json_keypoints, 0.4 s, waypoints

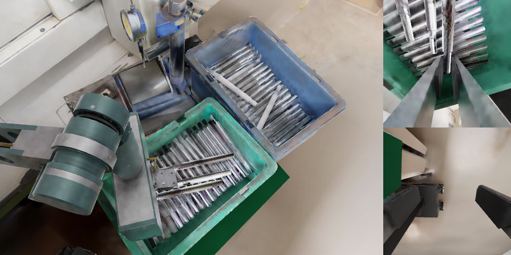R 426 -415 173, -1 1 -100, 3 -100 -1, 80. L 371 41 127, -1 -3 -100, -76 -65 3, 11. Camera 289 -81 668, 39 19 -90, 46 -89 1
{"right": {"points": [426.7, -415.9, 293.4, 424.4, -365.1, 173.8, 427.6, -465.0, 173.1]}, "left": {"points": [372.5, 44.1, 246.9, 359.5, 30.4, 127.4, 383.2, 50.6, 126.5]}}

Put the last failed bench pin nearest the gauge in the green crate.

{"right": {"points": [425.8, -417.5, 292.4, 423.5, -366.9, 172.7, 426.5, -466.8, 172.2]}, "left": {"points": [366.4, 39.9, 239.7, 357.1, 32.2, 119.9, 372.3, 45.2, 119.5]}}
